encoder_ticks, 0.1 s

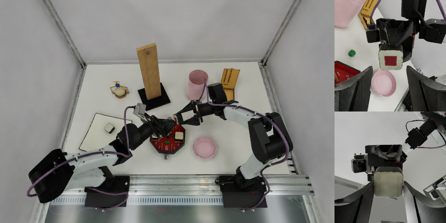R joints 19 95 52 -5 -72 89, 244 -34 204, -12 96 -24, -70 -25 -66, 42. L joints -50 65 19 46 -3 -44, 218 18 214, 67 -74 -1, -52 -48 71, 54. Camera -160 2 970, 49 3 -87, 0 -100 -3
2268,3126,2634,1988,1228,3064,42,1475,2793,2268,2573,2010,1551,54

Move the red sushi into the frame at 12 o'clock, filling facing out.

2268,3126,2634,1988,1228,3064,0,1474,2795,2275,2575,2004,1548,54
